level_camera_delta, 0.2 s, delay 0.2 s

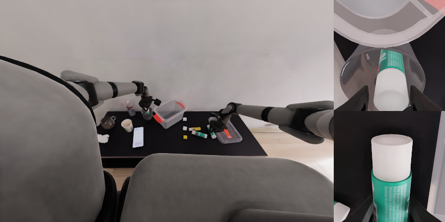R 337 604 373, -21 98 -2, 97 21 8, 29. L -150 506 514, -5 100 2, -25 1 -97, 37. Base. Camera 623, 0 72 70, 100 0 0

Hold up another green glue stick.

R499494501500499501471 L500500501500500500501 B500500500
